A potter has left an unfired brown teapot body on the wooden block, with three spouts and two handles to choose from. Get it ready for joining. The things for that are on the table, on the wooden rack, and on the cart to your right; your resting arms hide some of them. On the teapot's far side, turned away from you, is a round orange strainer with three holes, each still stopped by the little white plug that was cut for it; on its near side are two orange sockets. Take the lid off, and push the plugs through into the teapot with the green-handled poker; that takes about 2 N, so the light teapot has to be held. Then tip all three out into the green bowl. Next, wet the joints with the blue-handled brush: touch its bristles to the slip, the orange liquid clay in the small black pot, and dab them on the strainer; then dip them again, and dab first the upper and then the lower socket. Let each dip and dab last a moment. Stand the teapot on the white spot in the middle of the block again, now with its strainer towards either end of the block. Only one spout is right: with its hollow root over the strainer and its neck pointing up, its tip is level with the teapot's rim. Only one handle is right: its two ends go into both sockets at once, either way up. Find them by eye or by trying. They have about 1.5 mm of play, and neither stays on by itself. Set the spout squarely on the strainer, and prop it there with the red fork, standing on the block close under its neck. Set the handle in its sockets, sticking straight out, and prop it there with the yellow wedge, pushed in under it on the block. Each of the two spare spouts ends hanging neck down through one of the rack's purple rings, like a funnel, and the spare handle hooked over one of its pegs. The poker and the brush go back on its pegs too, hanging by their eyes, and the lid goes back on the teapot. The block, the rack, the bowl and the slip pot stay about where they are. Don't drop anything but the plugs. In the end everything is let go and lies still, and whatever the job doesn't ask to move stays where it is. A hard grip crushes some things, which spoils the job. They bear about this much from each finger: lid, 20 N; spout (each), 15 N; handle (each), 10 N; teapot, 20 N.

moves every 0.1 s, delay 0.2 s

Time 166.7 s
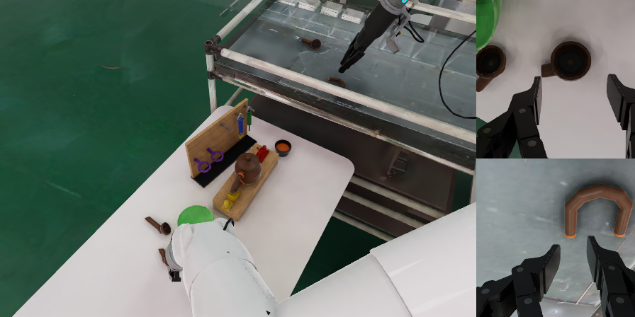C552 R585673480466593508477500403023e652572433 L448720334470592527501529404051e497595260

R494517501 L495516507501501501500
R496513500 L497512505
R497510501500499500500 L499511503
R497509502 L498510504
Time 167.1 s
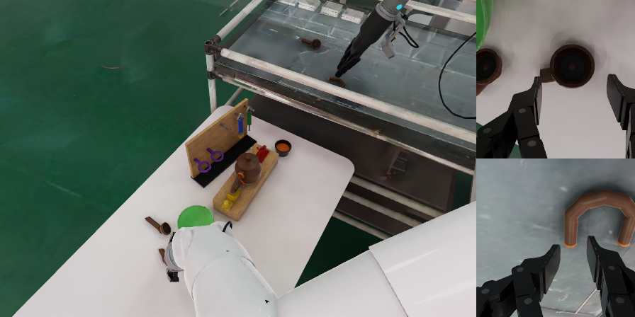C552 R583678480466594508478500403023e650574433 L446724335469591528500529404051e497598263

R497509501 L499509504
R497507501 L499508504500501500500
R498506501 L499507502
R497506501 L500507502
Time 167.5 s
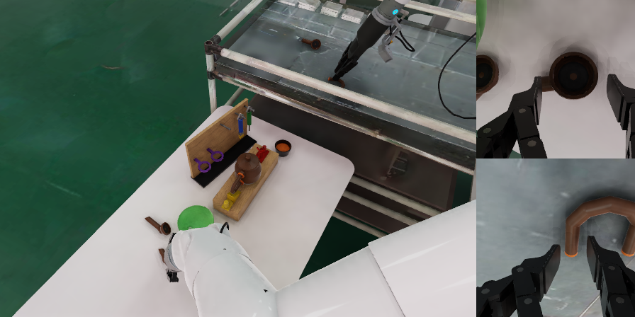C552 R582682481466594508479500402023e648576433 L445728336469591528500529404051e498600265

R497507501 L500507503
R498506501 L500507503
R499503501 L500504502
hold
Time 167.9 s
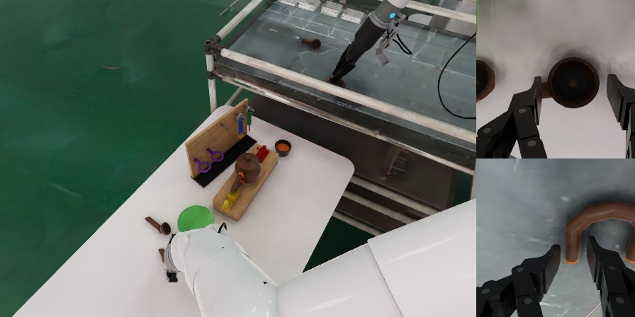C552 R581685481466594508479500402023e647577433 L444731337469591528499529404051e498601267

R500500501500499500495 L501500500500500500495
R500500501500499500495 L501500500500501500495
R500499500500500500495 L501500500500501500495
R500499500500500500495 L500500500501500500495
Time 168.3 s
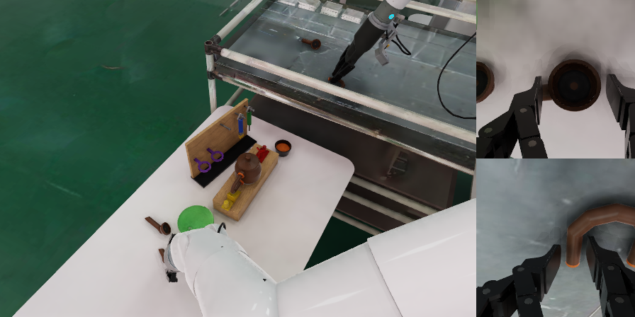C552 R581685481466594507479500402021e646578433 L444731337469591528499529404049e498602268

R501499501501500500495 L499499499500500500495
R501500501501500500495 L500500499500500500495
R501501501500500500495 L500500500500500500495
R501501500500500500495 L500500501500500500495
